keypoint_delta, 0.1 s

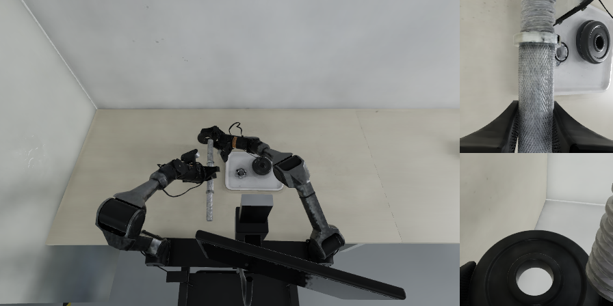R -98 948 641, -91 24 33, -25 -97 2, 93. L -73 912 428, 51 81 29, 84 -54 3, 24. Camera 1046, 0 86 51, 100 -1 0

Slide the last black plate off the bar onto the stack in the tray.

R538465502497479510512512518 L505500514441532512478500512
